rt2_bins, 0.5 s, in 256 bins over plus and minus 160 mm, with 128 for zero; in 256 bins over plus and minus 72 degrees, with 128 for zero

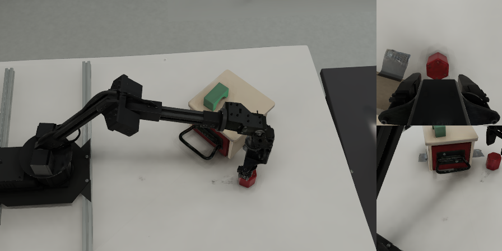R 448 -43 83, 0 -2 -100, -46 -89 1, 55. Camera 274 -539 1043, 4 53 -84, 100 -7 0

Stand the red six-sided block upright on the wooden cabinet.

0 128 129 123 128 127 128 1
